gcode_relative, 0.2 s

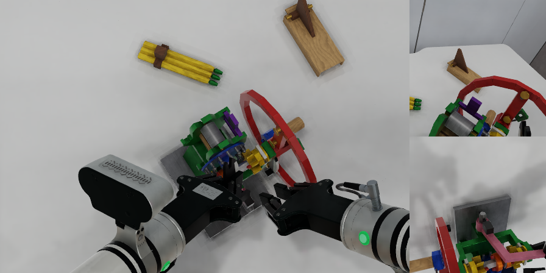R 288 -37 181, 41 51 -76, -46 83 31, 17. L 318 12 173, 51 -64 -57, -52 -76 39, 4. Camera 165 64 935, 27 -3 -96, -11 -99 0

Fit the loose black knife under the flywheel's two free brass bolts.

T1 G91 G1 X5.2 Y8.6 Z10.5 A-10.6 B2.3 C-1.6 S17.0
T2 G91 G1 X1.3 Y4.6 Z3.5 A10.7 B-7.9 C-8.0 S0.0
